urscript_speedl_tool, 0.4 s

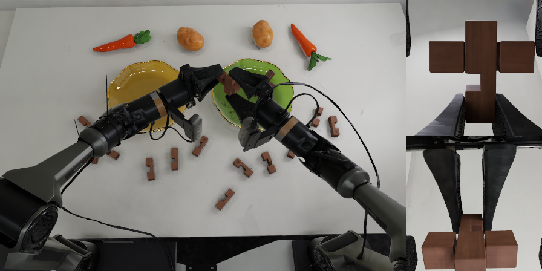R 64 556 330, -71 0 70, 1 -100 2, 86. L 28 562 363, 86 1 51, -1 100 -1, 18. Camera 850, 0 93 37, 100 0 0

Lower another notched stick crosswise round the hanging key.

speedl(in_tool([-0.016, -0.009, -0.119, 0.05, -0.07, 0.10]), a=5) # right
rq_move(75) # right
speedl(in_tool([-0.001, 0.002, 0.001, 0.00, 0.00, 0.00]), a=5) # left
rq_move(250) # left
